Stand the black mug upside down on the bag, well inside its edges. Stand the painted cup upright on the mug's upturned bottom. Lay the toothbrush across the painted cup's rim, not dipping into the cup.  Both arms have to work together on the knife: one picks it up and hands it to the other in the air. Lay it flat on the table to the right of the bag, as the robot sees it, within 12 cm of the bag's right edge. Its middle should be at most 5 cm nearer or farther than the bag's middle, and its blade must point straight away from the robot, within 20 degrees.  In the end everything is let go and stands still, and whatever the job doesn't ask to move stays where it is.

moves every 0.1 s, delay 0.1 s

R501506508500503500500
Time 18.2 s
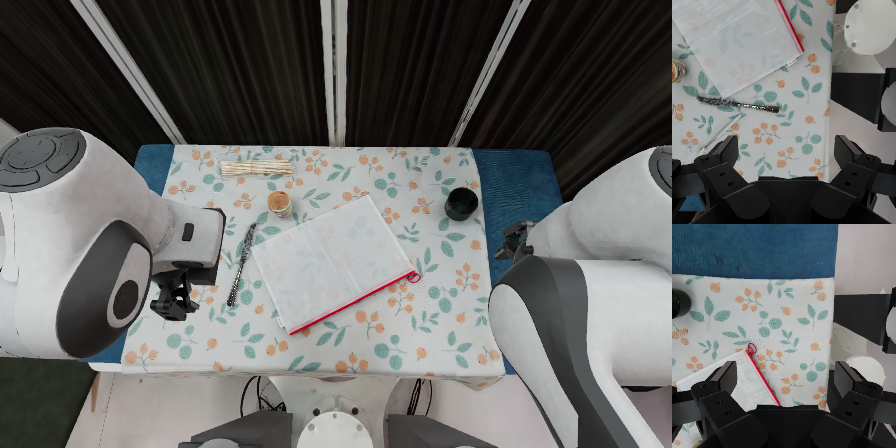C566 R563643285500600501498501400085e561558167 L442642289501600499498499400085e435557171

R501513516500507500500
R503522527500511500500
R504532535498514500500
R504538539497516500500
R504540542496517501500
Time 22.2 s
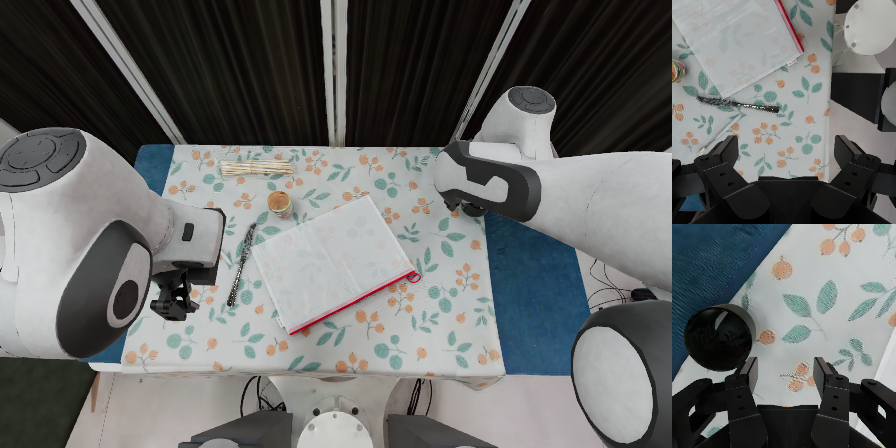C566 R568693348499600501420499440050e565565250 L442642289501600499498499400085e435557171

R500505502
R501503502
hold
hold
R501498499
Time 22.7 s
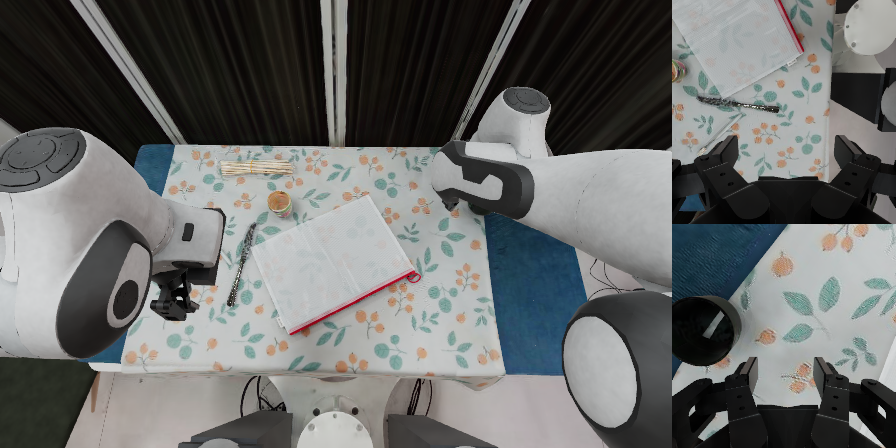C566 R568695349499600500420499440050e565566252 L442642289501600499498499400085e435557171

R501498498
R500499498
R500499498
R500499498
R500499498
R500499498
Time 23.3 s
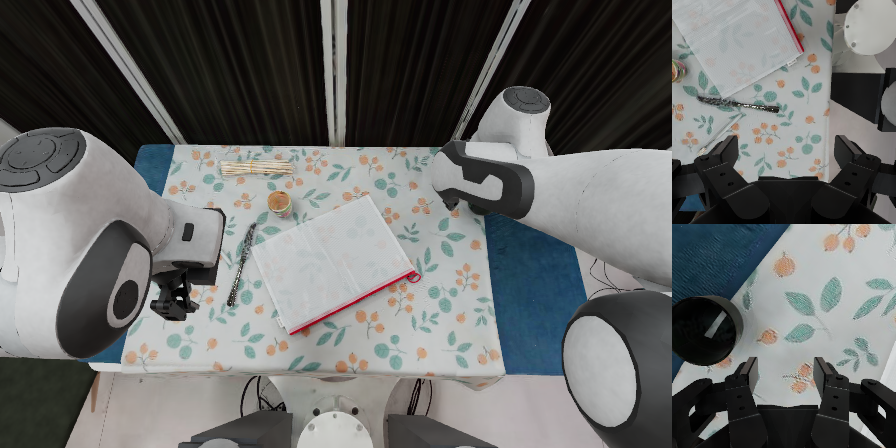C566 R569695349499600500420500440050e565566252 L442642289501600499498499400085e435557171

R500499498
R500499498
R500499498
R500499498
R500499498
R500499498
R500499498
R500499498
R510498500 L502502501500500498500
R520498503 L505504502500500496500
R534500507501500500490 L508506504500500492500
R545503510501499500490 L512509506500500489500
R547505513500498500491 L514512506500500488500
R534521513 L518517508499501485500
R519538512 L522520509499501482500
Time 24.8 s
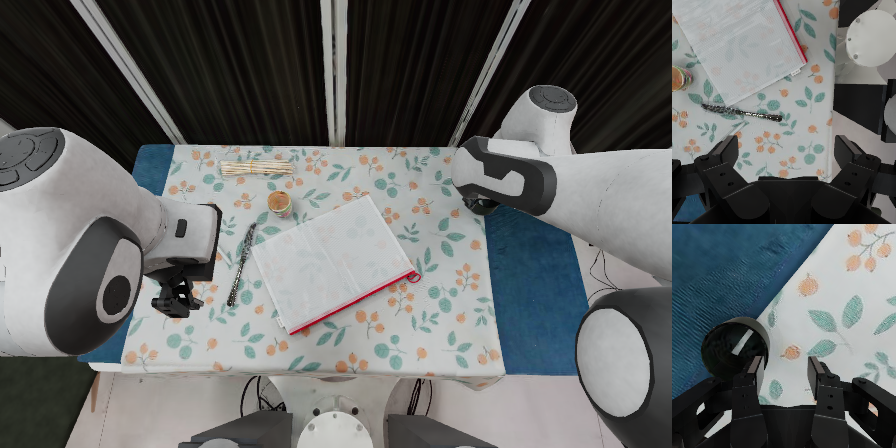C566 R580694350501600501419501442040e567566252 L444643291508600500499500400085e434557172

R506538511500497501500 L518518507499501485500
R500538512501497501500 L518519508499501485500
R500532514502497501500 L520519509500501483500
R500521514502497501500 L524520510500501481500
R500513514502497501500 L525521510500501480500
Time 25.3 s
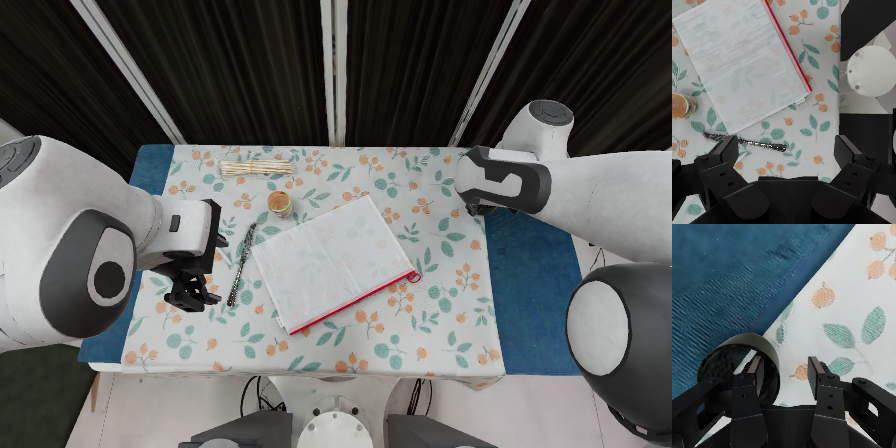C566 R584704349500600498419499442040e569570257 L449647294527596500500500400085e431555177

R500508514503497501500 L524522511499501479500
R500506513503497501500 L524522511500501479500
R500506512503497501500 L524523512500501480500
R500506511502497501500 L523523512500500480500
R500506510502498501460 L524523512500500481500
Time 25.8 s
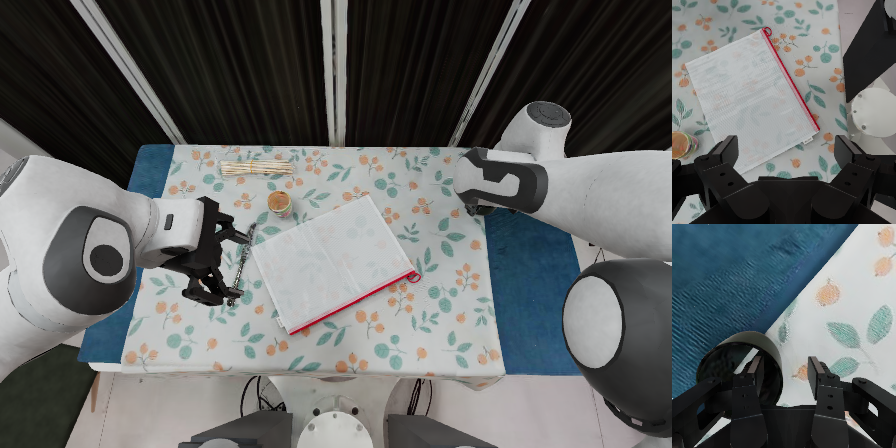C566 R584705350500600499419500441040e570572258 L458652297551586501500501400085e427552186

R500506508501499501460 L523522512500500481500
R499493505501500501461 L522522512500500481500
R499480502500501501477 L522522512500500481500
R494464497499502504493 L519520512500500483500
R488452492497503507494 L517518512500501485500
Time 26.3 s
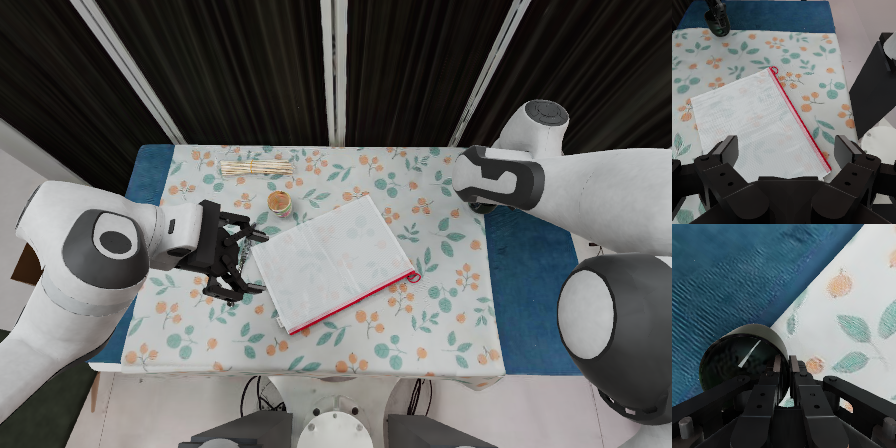C566 R584705354501600501420501439006e570572259 L466658300570571502502501400085e425550197

R483443486496504510494 L516515512500501486500
R472446479495505516494 L518514513500501484500
R464454473493506520494 L519515514500501483500
R469468475494505517494 L515514512500501487500
R466477472493506519494 L515517514500501487500
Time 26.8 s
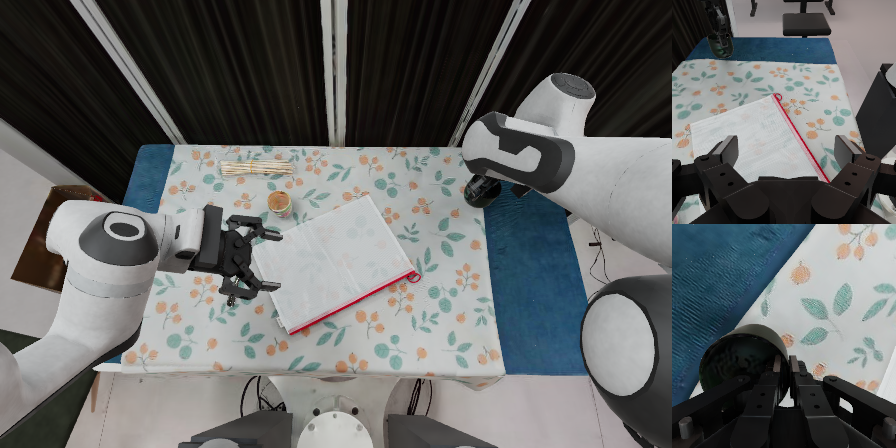C566 R576692352487599497419487443006e570568254 L472662303583556502502501400085e427550210

R462482471492507521494 L516517515500501485500
R469485473493506517494 L513514513500501488500
R467483472493506519494 L514517513500500488500
R462480471492507521494 L516518514501500486500
R468481473494506517494 L514514512501500488500
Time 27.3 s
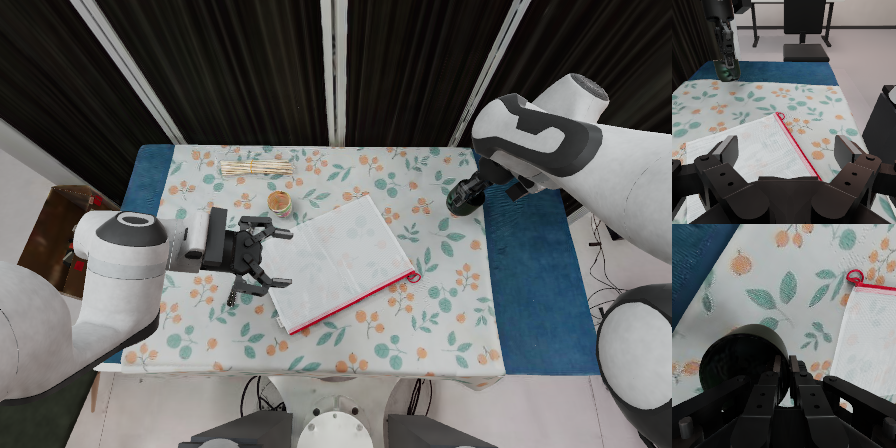C566 R565689346465593491420465451006e572567252 L477666306591541502503500400085e432551224

R466480471493506519494 L514517512501500487500
R462478469493507521494 L514518514501500486500
R468480471494506517494 L511514513501500488500
R466479470493506518494 L511517513501500487500
R462478468493507521494 L512518514501499486500
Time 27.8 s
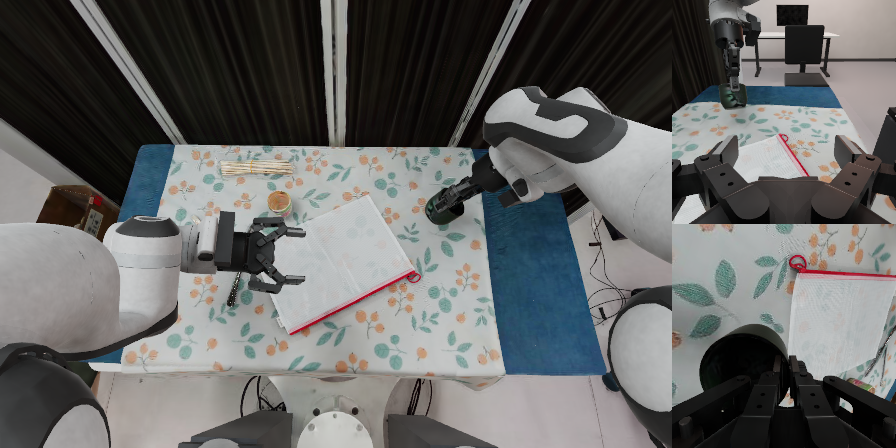C566 R554686341445582487427445460006e573566252 L482669308597526502502499400085e438556238

R468479471494505517494 L510515512501499488500
R466478469493506519494 L511517512501499488500
R462477468493507521494 L512516512501500488500
R468478472494506517494 L510512511501500490500
R466478470494506518494 L509512510501500491500
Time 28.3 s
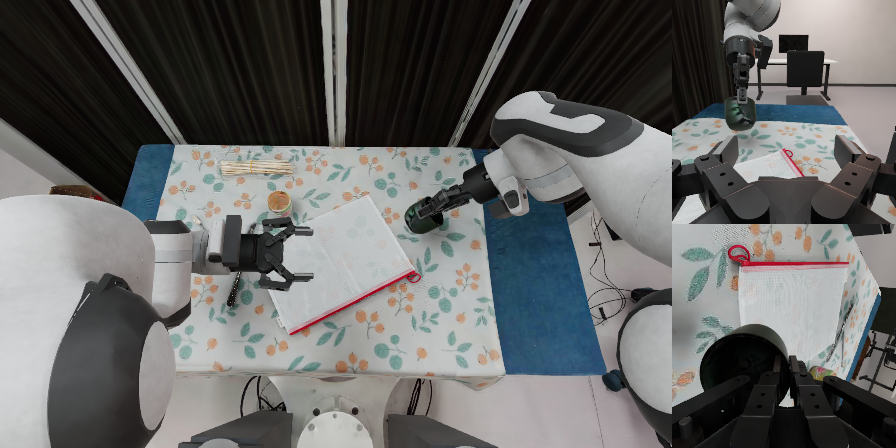C566 R542682335427567485439427470006e575566251 L486673311599511503503499400085e442563251

R462477469493507521494 L508511510501499491500
R469478473494506517494 L506508508502499493500
R467478471493506519494 L505508507502499494500
R464477470492507521494 L505507507502499494500
R470479474494506518494 L504505507501499495500
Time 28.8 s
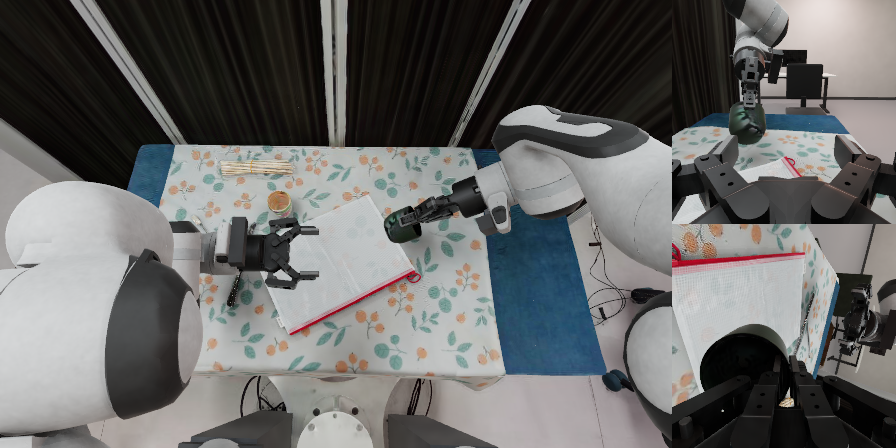C566 R530679329414549486454414480006e576566251 L489675312600504502502498400085e444568258

R467480473493507519494 L503505506501499496500
R464480473493507521494 L502504505501499497500
R470481476494506518494 L501503504501499498500
R471483476494506518494 L501503504
R473483478494506517494 L501503504
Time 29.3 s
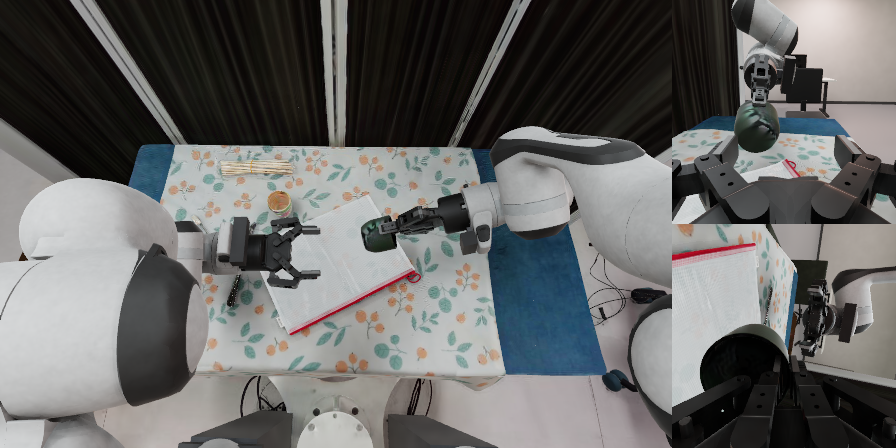C566 R519675322405529489472405489006e576566251 L489676313600502502502498400085e444569260

R474483480494506518494 L501503503
R478484482495505515494 L501503502
R481486483495505513494 L500503501
R484486485496504512494 L500501501
R486486486496504511494
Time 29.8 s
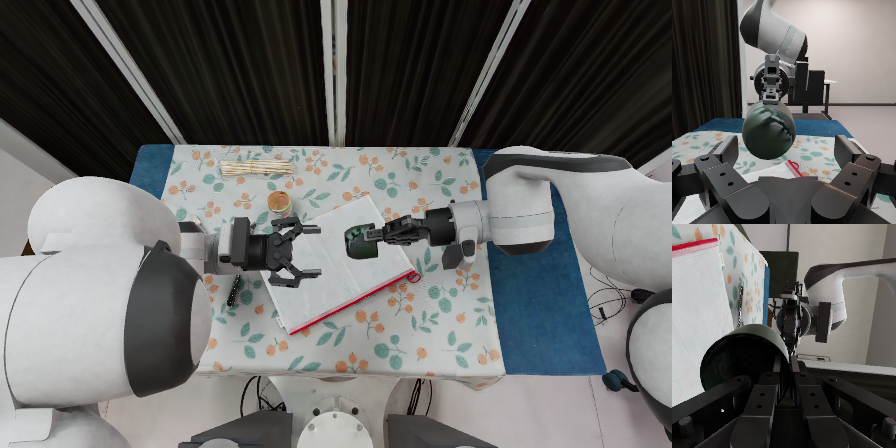C566 R511673318401514493486401495006e577568252 L489677313600500503503499400085e444571261

R488486487497504510494
R489486488497504510494
R489486488497504509494
R489487488497503509494
R491488489497503508494
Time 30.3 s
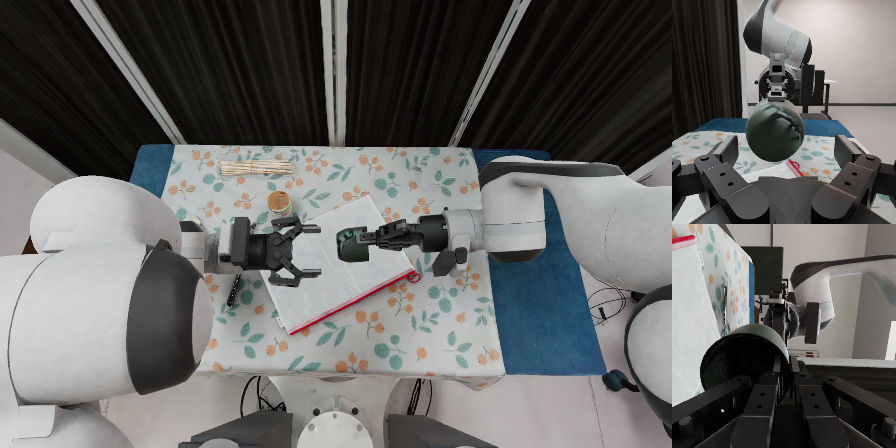C566 R507671316400507495493400498006e577568253 L489677314600500503503499400085e444571261

R494488490498502507494
R496489492498502506494
R498489493499502505494
R498489493499502505494
R498489493499502504494
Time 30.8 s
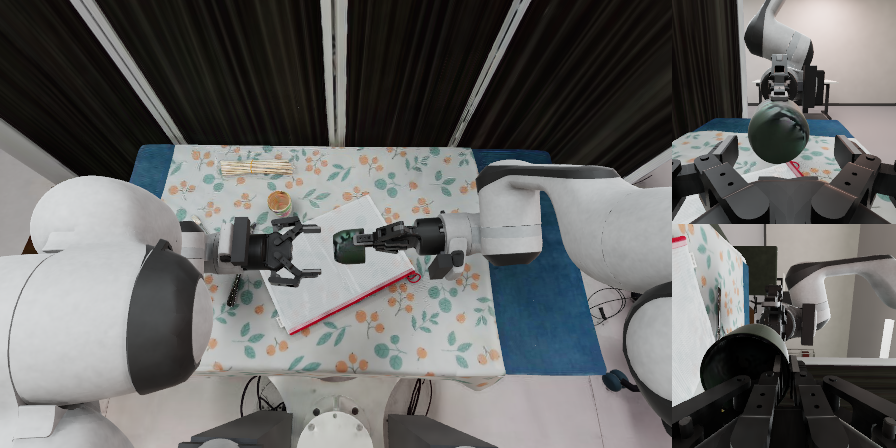C566 R506671315400504495496400499006e577569253 L489677314600500503503499400085e444571261

R498491493499502503494
R499494494
R500495496
R500496498
R500496499
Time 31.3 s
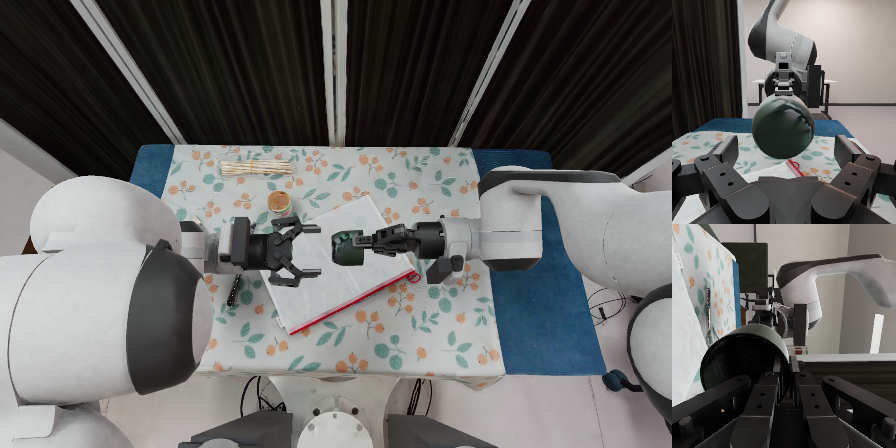C566 R505669314400499497501400501006e578569253 L489677314600500503503499400085e444571261

R500497500
hold
hold
R500502500
R499503501
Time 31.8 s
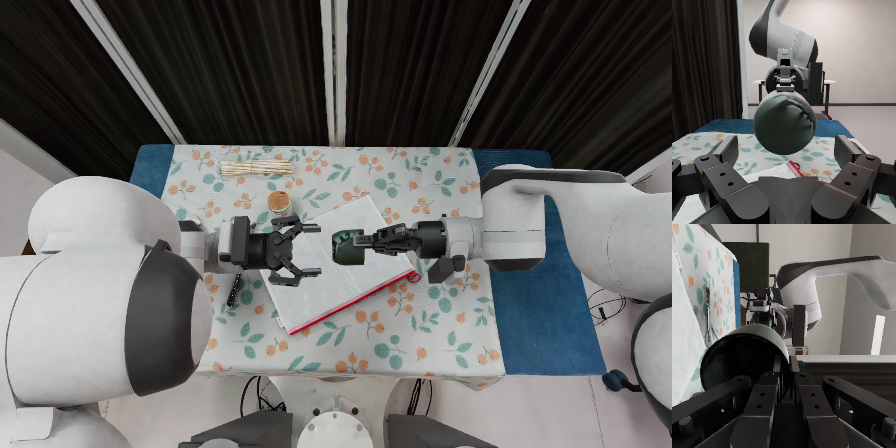C566 R506668313400500497500400499006e577567251 L489677314600500503503500400085e444571261

R499503501
R500502501
R500502502
R500502502
R500502502
R500502502
R500502502
R500502502
R500502502
R499502501
R499502501
hold
L507500500
L515500500
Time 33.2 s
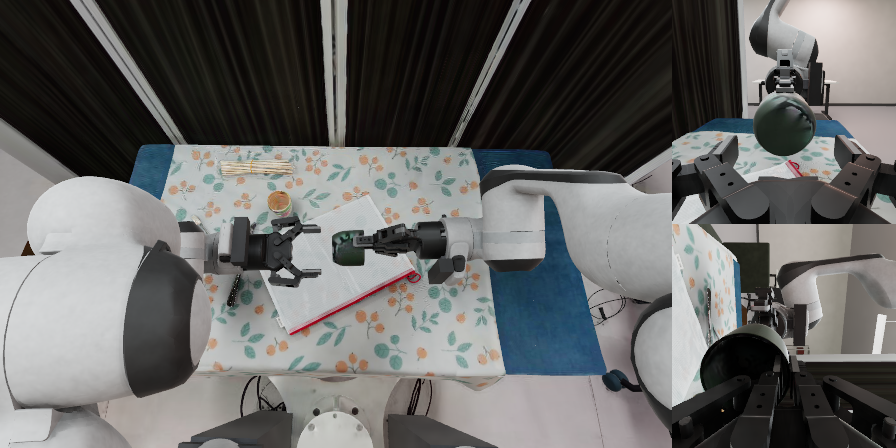C566 R506668313400501497499400500006e577567251 L489677314600500503503499400085e444571261

L530499501
L543498502
L547498501
L546498500
L535499500
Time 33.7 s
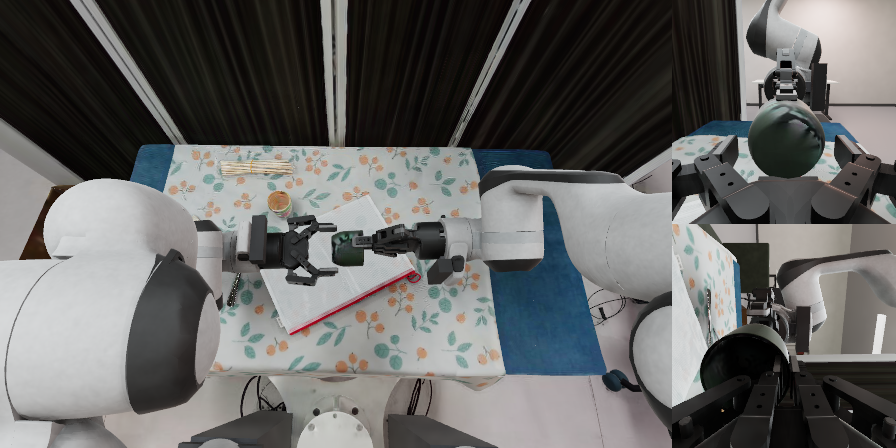C566 R505668313400501497499400501006e577567252 L500676314600500503503499400085e446570259

L524500501
L513500502
L506501502
L504501502
L503500502
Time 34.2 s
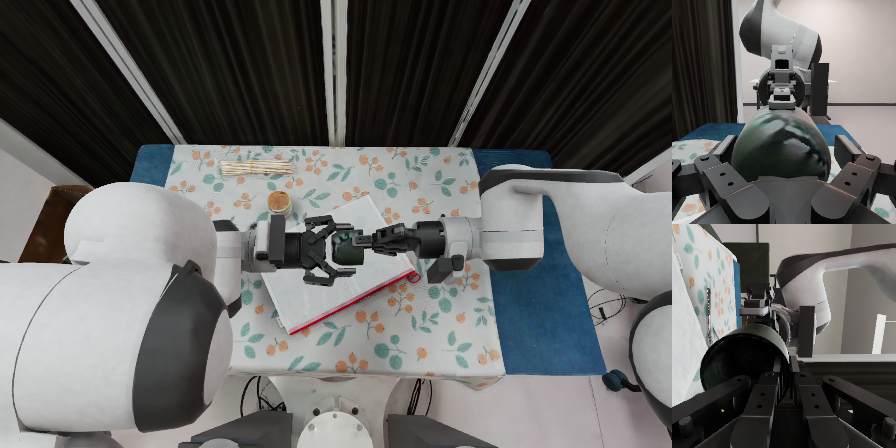C566 R505668314400501497499400500006e577568252 L507676314600501502502499400085e449569258

L503500502501498499460
L503500502501498499460
L503501501501499499460
L504501498501500500460
L504501498501501500460
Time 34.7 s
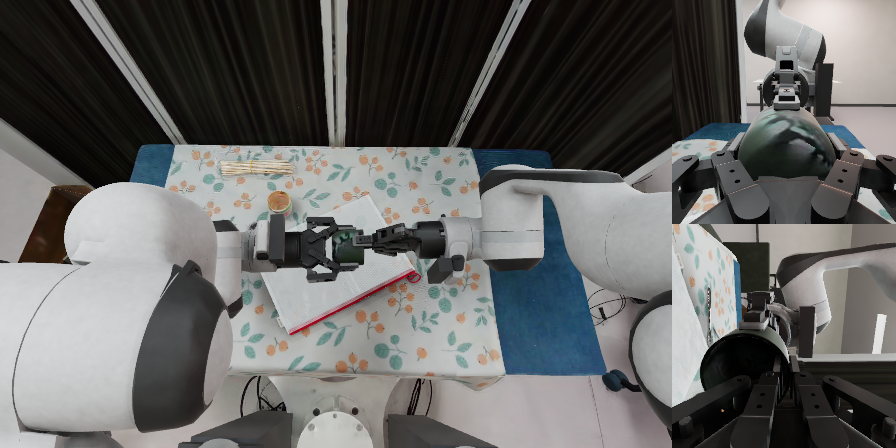C566 R505669314400501497499400500006e577568252 L507676315600500504504499400067e449569258

L504501498501501500460
L503501498501501500460
L503500498
L503500498
L503500498
L503500498
R500499499500500500536 L503500498
R500499499500500500536 L503500498
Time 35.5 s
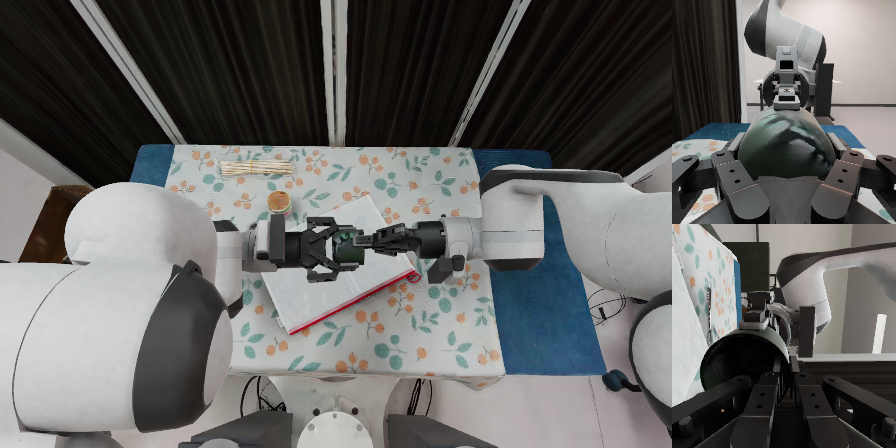C566 R506669314400501498499400501006e577568252 L507676315600500504504499400067e449569258

R500499499500500500536 L503500498
R500499500500500501523
R500499500500500501511 L496500503
L493500505
L493499505
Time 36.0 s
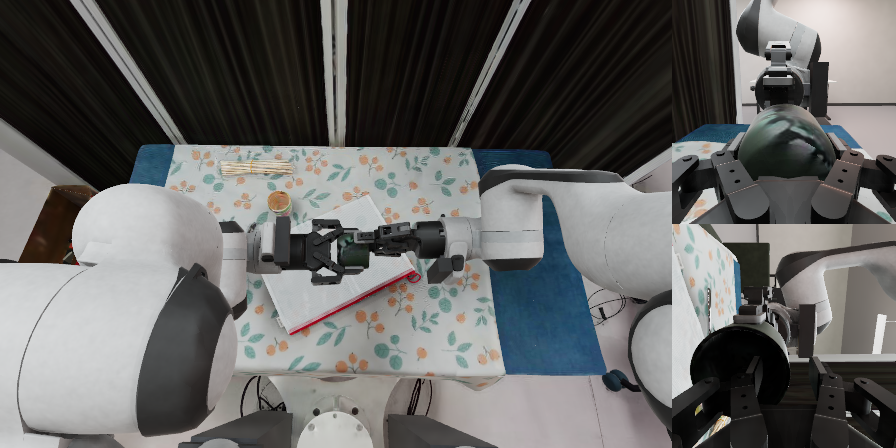C566 R505669314400501497499400500042e577568252 L509676313600500502502500400067e450569258

L494499504
L495499503
L498499502
hold
hold
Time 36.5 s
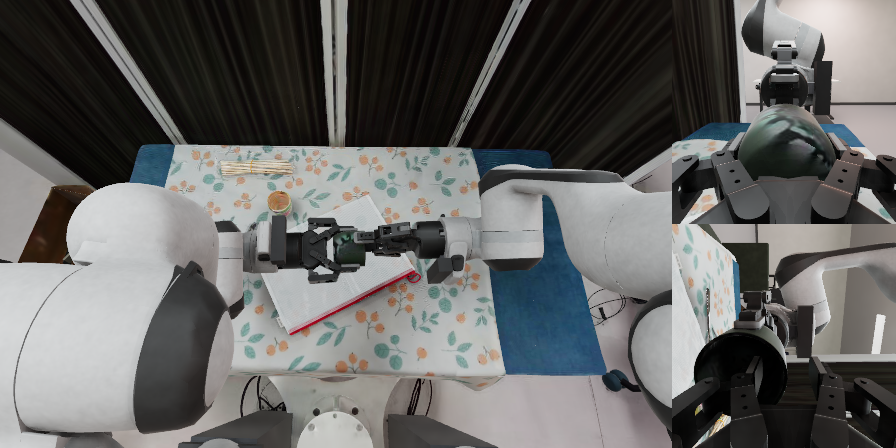C566 R505668314400500497500400500042e577568252 L507676314600501504504500400067e449569258

R512501501 L492499499499500500490
R523501501 L482500499
R538501500501499498508 L481504500496497505490
R548501498502497496508 L482507498494496510490
R552501494503495494507 L487509496492496513490
R544500490506492488500 L493508495489494516490
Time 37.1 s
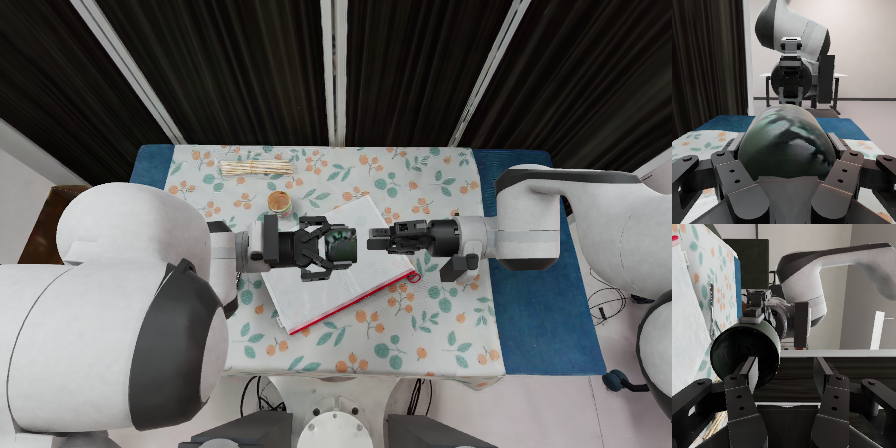C566 R514668315400501499499400499050e579567251 L502679317600506508508499400067e448568257

R533500485508489482500 L497507495488493519490
R522498481511486477500 L499508495486491521490
R516496480512485473500 L499508496486490522490
R515496480513485471500 L499508497486489521490
R515497479514486470500 L498509497487488521490
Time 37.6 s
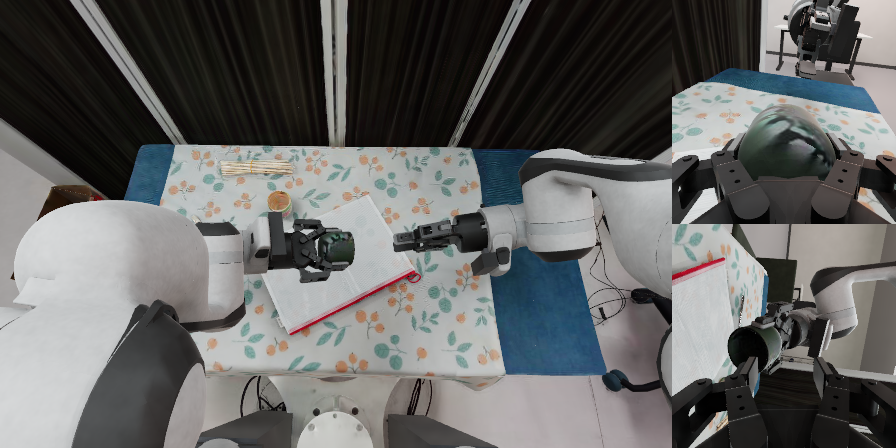C566 R525668313402518489484402489050e579564246 L500685317594532515519490402067e448562248

R515499478513487470500 L498510498487488521490
R517501476513487470500 L498511498487488521490
R518502475512488470500 L499511498487488521490
R519503475512488470500 L499512499487488521490
R519502475513489470500 L499512499487488521490
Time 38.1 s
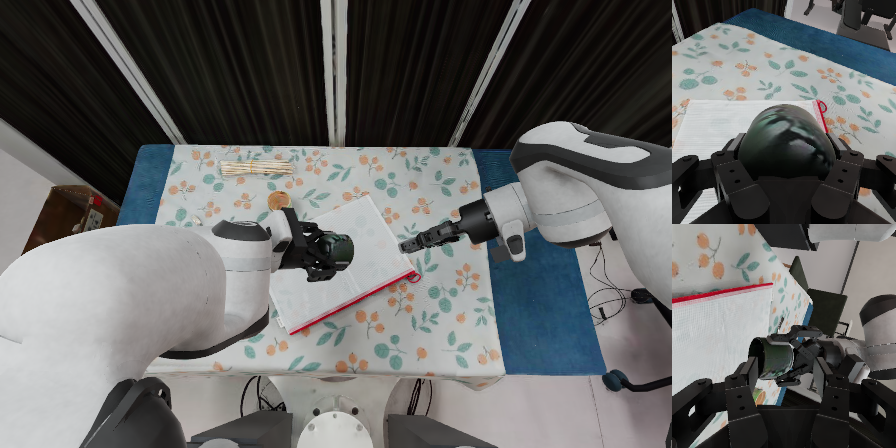C566 R529667309414548480460414468050e570556235 L498690318578559520536483408067e449557239

R520502475513489470500 L498512500487489522490
R520501476513489470500 L498512503488489522490
R521501476513489470500 L498511506489489522490
R522500477513489470500 L498512507489489522490
R522500478513490470500 L498514508489489523490
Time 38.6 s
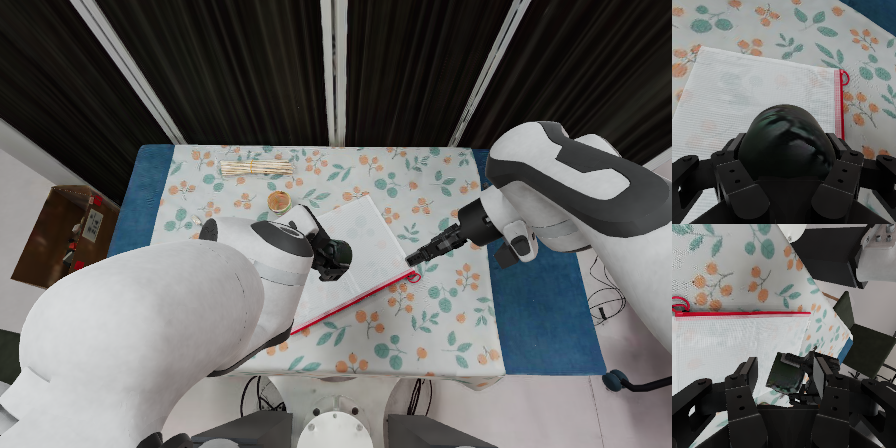C566 R534667304435573479444435449050e563552222 L496696317556581519554482418067e453557235

R523500478514490470500 L498517509489489523490
R524499479514490470500 L498520510489489523490
R524499479514490470500 L498522511490489524490
R525498479515490470500 L497522512490489524490
R525498480515490471500 L496523513491488524490
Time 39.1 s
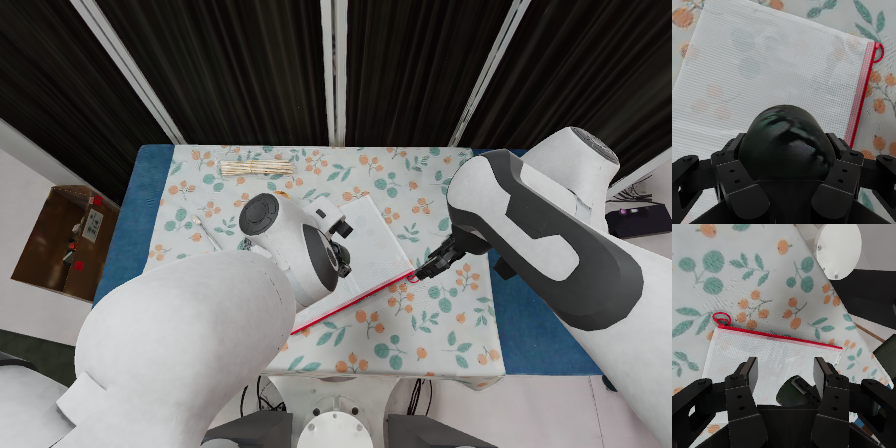C566 R539667300461591484437461432050e555550207 L495700317529595510568487428067e459558236

R526498481516490471500 L497523513491489524490
R524498483513493475500 L498525513493491518490
R521497486511495480500 L499524513496494513490
R518497489509497484500 L499523512499497509490
R517498493508498487500 L498520510499498508490
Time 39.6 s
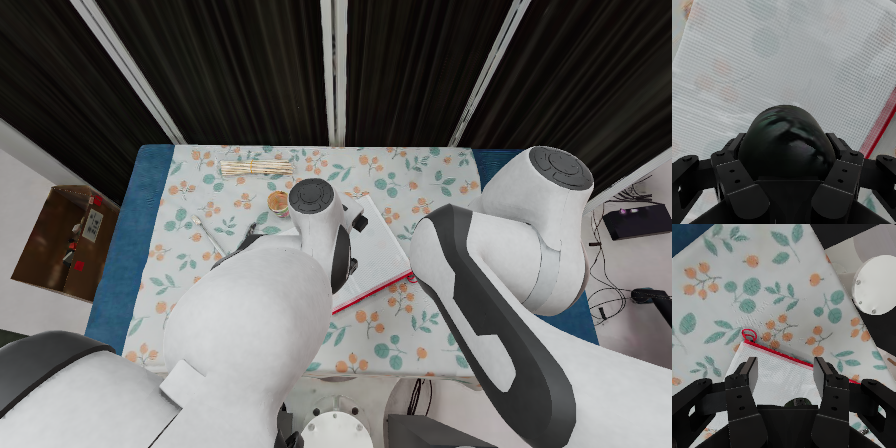C566 R543667295485599493440485421050e549551194 L494707318508600501577495437067e468563238

R516499494507499488500 L498516509499498507490
R515500495506499489500 L500513509500499506490
R515500495506499489500 L502512509500499505490
R514499495506499489500 L502512508500499505490
R513498495505500490500 L502510507500499505490
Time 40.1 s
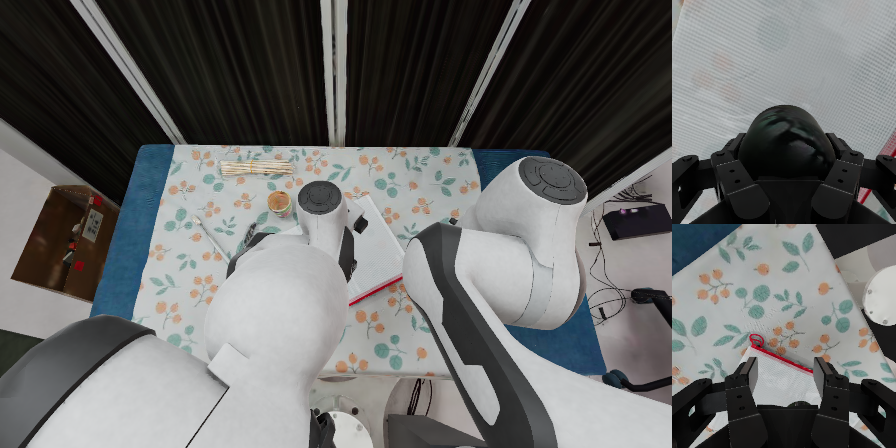C566 R545667295491600496442492419050e547551190 L492712318504600500578497438067e472566240

R512498495505501491500 L503507507500499504490
R512498496505501492500 L503505506500499503490
R512498496504501492500 L503504506500500503490
R512499497504501492500 L503503506
R509499496504501494500 L502503506
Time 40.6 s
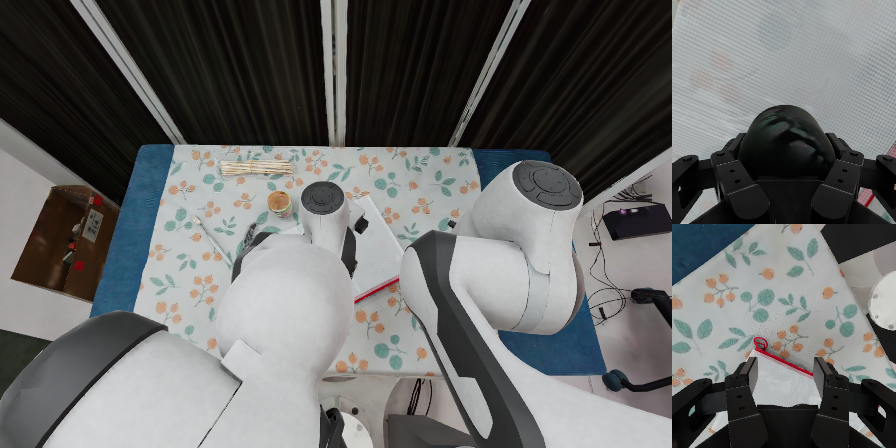C566 R546667294495600498441495419050e546552188 L492713319502600500579498438067e474567241

R505499497503500496500 L502503506
R503499497 L501503505
L500502503
hold
R500501502 L498502500
